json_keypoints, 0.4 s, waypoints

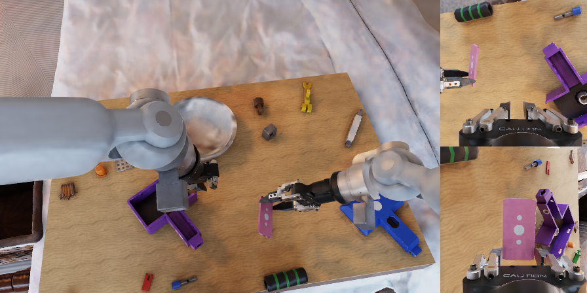R 412 -123 196, 8 73 -68, 7 68 73, 47. L 407 17 298, 17 -24 -95, -5 97 -25, 20. Camera 86 -6 977, 53 0 -85, 0 -100 0
{"right": {"points": [401.9, -210.2, 277.3, 409.5, -145.2, 171.3, 414.1, -100.1, 220.3]}, "left": {"points": [386.1, 45.6, 412.2, 406.0, 35.7, 292.7, 408.2, -2.5, 302.8]}}

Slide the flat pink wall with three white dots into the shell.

{"right": {"points": [427.7, -168.2, 275.3, 432.3, -75.2, 195.0, 428.4, -49.8, 242.2]}, "left": {"points": [386.7, 45.3, 412.5, 406.8, 34.9, 293.0, 408.9, -2.7, 303.0]}}
